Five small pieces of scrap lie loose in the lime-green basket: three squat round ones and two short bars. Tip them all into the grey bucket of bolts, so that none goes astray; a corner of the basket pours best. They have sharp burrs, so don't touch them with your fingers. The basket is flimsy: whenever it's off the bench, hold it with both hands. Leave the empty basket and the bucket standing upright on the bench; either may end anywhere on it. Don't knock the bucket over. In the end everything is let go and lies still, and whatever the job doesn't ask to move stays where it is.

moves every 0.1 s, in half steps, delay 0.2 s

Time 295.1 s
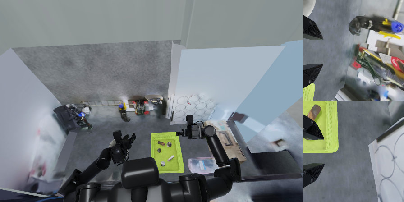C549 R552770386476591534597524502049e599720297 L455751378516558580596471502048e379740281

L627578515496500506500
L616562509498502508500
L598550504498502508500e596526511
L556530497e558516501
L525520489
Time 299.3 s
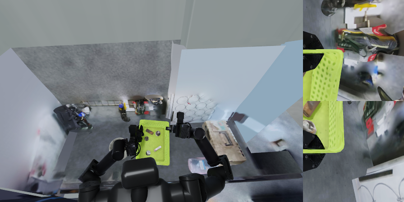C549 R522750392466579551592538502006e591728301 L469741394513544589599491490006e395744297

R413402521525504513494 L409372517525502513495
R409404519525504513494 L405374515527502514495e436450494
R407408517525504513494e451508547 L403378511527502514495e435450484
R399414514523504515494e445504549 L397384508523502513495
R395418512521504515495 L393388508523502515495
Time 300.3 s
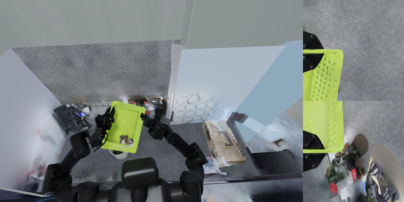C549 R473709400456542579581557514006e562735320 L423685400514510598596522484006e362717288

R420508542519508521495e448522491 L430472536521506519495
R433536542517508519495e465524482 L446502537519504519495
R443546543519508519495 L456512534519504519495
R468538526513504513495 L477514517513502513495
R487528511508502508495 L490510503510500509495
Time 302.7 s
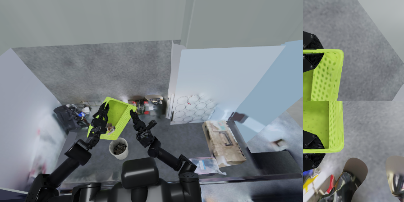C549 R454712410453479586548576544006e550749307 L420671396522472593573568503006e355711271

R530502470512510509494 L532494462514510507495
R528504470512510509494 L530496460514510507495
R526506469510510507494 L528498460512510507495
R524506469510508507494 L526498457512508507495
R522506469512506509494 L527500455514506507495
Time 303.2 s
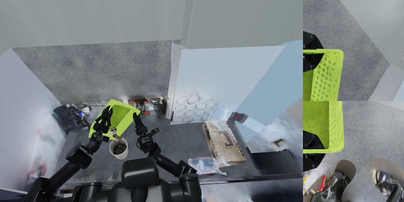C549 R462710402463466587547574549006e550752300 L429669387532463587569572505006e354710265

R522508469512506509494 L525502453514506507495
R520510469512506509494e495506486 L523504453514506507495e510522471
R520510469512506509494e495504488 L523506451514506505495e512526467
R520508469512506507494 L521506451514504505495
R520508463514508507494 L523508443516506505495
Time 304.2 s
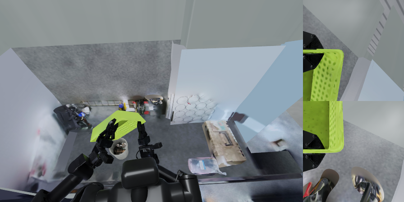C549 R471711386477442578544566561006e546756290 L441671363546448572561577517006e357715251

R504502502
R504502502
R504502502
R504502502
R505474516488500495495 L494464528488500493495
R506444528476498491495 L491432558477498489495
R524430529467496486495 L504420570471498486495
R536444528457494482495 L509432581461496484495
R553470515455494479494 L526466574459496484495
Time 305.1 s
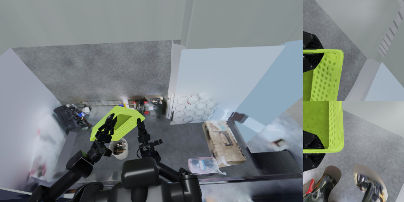C549 R471707390473456586548571551006e553754292 L438666373540457581567574506006e356714259

R566490508455494479494 L536492574451494479495e550536671
R581522515455494477494e604440510 L552532577445492473495e587564699
R591534521457494476494e606428504 L566550576446490471495e622568709
R595552519461494474493 L571572562454490471495e638568672
R591556515465490474494 L564580544463490474495
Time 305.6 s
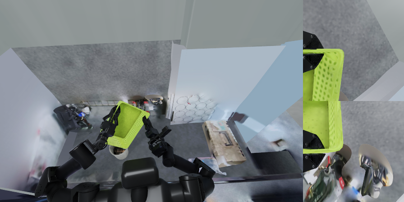C549 R482711393460506591559578521007e578741298 L442673391528488595580558483006e362716286

R580572507467488474494 L548606529465486474495
R576578502469488474494e565422478 L545616521465486474495
R578584498467486474494e555424477 L545628511466484472495e580562497
R582582497465486474494 L548630503466482472495e567556482
R583580493467488474495 L550630495467484474495
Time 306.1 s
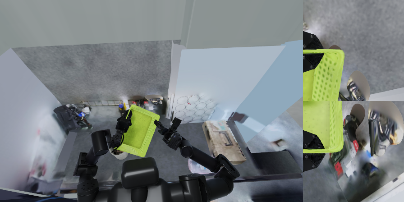C549 R502729395456544578574567505006e599720295 L456701399518518597592532477006e392734308

R581578491471488474494 L551628489469484474495
R577580486473488474494 L551630483471486474495
R575582484475490477495 L551632481473488476495
R573584482475492477495 L552630475475488479495
R573584480475490479495 L554630471475488479495
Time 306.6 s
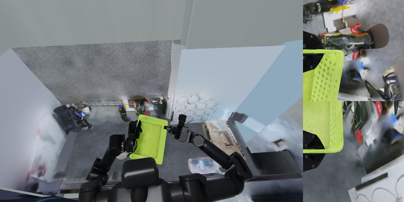C549 R522749392460571558587550498006e607706294 L470733397514540590598505483006e408748299

R575580480477490479495 L558626465477486479495e529528446
R575580478479490479495 L560624461477486481495e529524448
R575578478481490479495 L561620457479486483495
R575576478481488479495 L563620455481486483495
R549568485487492487495e489524509 L540598468487490489495
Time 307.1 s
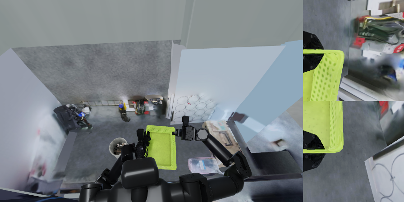C549 R540769387471587539595532499006e606705296 L486764388515555582598483494007e416756285

R522562493494498496495 L513576485494494496495e489502487
R508546496 L496550496e472496506
R504532496 L494534502
R504518498 L494518504
R504510498 L494510502
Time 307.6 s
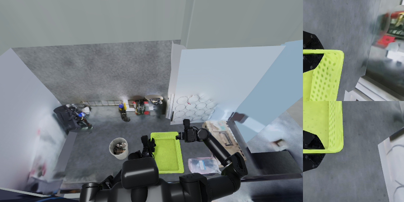C549 R548783384476592532597525502006e604709297 L493782383515560579597475501006e419758279

R504506498 L492506502
R504506498 L492506502
R504504498 L494504502
R504504498 L494504502
R504504498 L494504502
R504504498 L494504502
R504504498498500498540 L492504502500500502540
R504502498498500498540 L492502502500500502540
R508472498500500500536 L488474501500500502536
R510442499500498500518 L488444499500500500518e478490529
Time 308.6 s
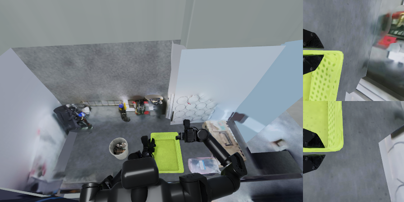C549 R549785384477592531597524501021e604709297 L493784383514560579597475501021e418758279

R522414503502498498506 L482410503502500498507e476486539
R524400505 L478398505
R522414507 L482410507
R518436509 L486434507
R508468504 L496464504
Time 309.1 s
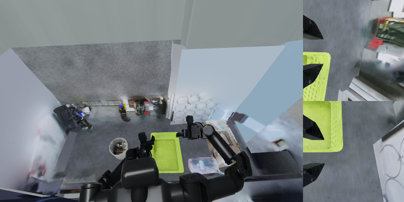C549 R553769383476592530597524502047e606702297 L488768383513561578597476502048e415756285

R504486504 L502484502
L504496498
L504498498
L504498498
L504498498
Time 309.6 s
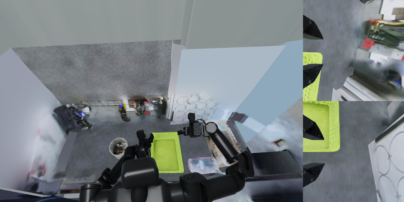C549 R554763384477592531597524502047e607700297 L486762383513560579597476502048e415755287

L504498498
hold
hold
hold
hold
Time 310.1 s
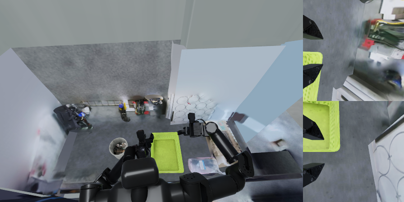C549 R554763384477592531597524502047e607700297 L487762383514560579597476502048e415755287

hold
hold
hold
hold
hold
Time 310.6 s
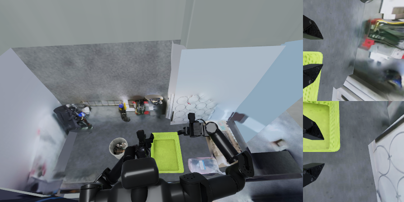C549 R554763384477592531597524502047e607700297 L487762383514560579597476502048e415755287

done
